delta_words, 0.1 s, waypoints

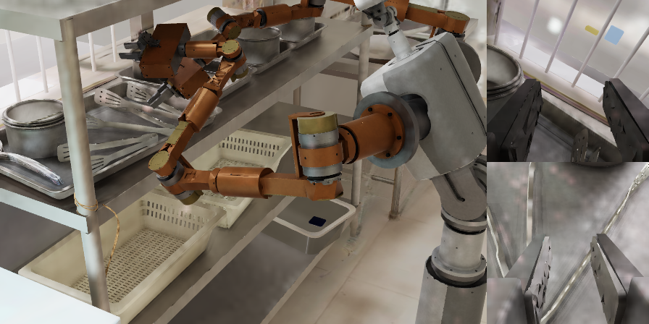R -236 675 1656, -74 58 -34, -41 1 91, 18. L -299 537 1664, -95 11 28, 22 -42 88, 28. Base. Camera 771, 0 46 89, 100 0 0

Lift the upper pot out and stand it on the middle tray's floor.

R right 27 up 8 away 82 tipnear 1 cw 6 tipleft 4 close 1 L left 2 down 5 away 14 ccw 1 close 1 B500500500
